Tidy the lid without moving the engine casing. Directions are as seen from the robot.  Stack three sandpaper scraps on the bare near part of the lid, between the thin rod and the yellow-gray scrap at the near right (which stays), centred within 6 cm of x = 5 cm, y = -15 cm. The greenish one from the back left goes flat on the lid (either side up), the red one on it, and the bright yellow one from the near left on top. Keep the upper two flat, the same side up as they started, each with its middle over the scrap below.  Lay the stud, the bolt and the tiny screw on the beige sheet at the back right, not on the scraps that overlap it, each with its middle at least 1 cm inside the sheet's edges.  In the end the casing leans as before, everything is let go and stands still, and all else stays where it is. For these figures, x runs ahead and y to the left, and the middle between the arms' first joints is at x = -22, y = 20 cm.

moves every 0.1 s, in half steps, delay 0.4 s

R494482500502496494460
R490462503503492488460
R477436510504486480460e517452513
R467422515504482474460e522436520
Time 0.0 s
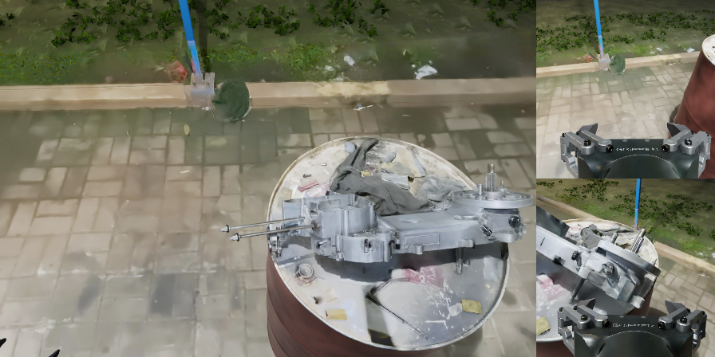C554 R654672340449559563577498564097e659644213 L399675288516559579598498481102e430640150

R450430524504476468466
R438442531504474468479
R430464535502478474492
R433482537502482480500e517458541
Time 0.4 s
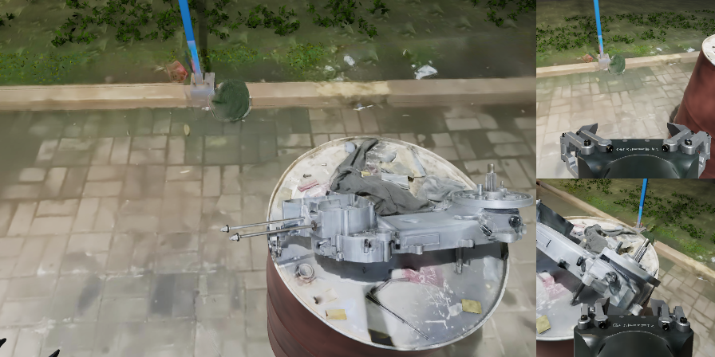C554 R651662342452564560570487570049e661639216 L399675288516559579598498481102e430640150

R435494537500484480500e515456541
R461498521499488488500
R457498521501488490500
R450500532501488486500
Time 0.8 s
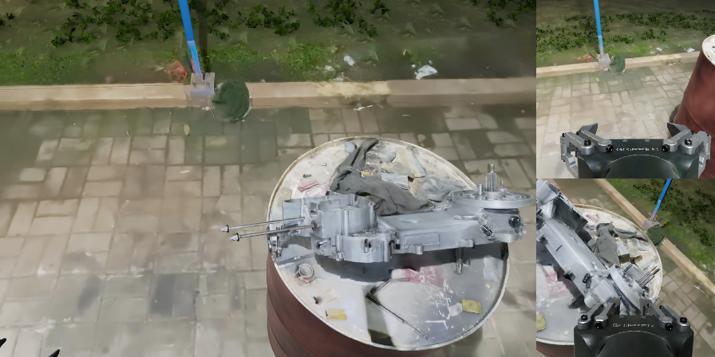C554 R638654349456571555555474579028e665632224 L399675288516559579598498481102e430640150

R433500539501484482500
R454500526501488488500
R456498523499488490500
R450500532499488486500
